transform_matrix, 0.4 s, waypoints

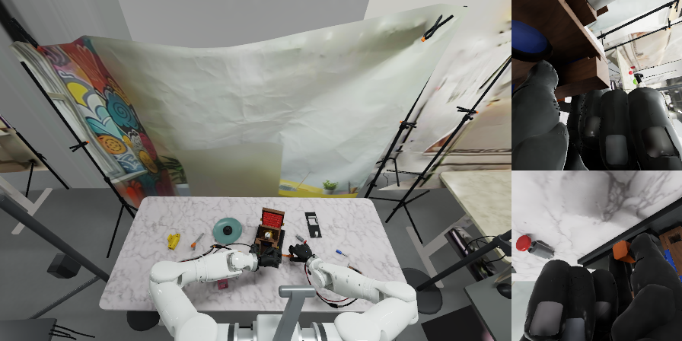R 443 -142 71, 4 74 -67, -100 4 -2, 14, tips 21 -138 206, 33 -144 183, 12 -122 113, 25 -126 115, 25 -115 98. L 432 -45 174, 83 -22 -51, -24 -97 3, 32, tips -16 145 192, -5 178 196, -9 130 109, -4 127 98, 8 126 85. Camera -88 66 1320, 69 -1 -73, -1 -100 1
right matrix: -0.013 -0.999 0.044 0.443 -0.673 0.042 0.738 -0.142 -0.739 -0.020 -0.673 0.071; gripper: 0.014; thumb: 0.021 -0.138 0.206; index: 0.033 -0.144 0.183; middle: 0.012 -0.122 0.113; ring: 0.025 -0.126 0.115; little: 0.025 -0.115 0.098
left matrix: 0.501 -0.241 0.831 0.432 -0.094 -0.970 -0.225 -0.045 0.861 0.034 -0.508 0.174; gripper: 0.032; thumb: -0.016 0.145 0.192; index: -0.005 0.178 0.196; middle: -0.009 0.130 0.109; ring: -0.004 0.127 0.098; little: 0.008 0.126 0.085

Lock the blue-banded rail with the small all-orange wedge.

right matrix: -0.016 -0.999 0.044 0.445 -0.675 0.043 0.736 -0.134 -0.737 -0.018 -0.675 0.069; gripper: 0.000
left matrix: 0.501 -0.241 0.832 0.432 -0.094 -0.970 -0.224 -0.045 0.861 0.034 -0.508 0.174; gripper: 0.000
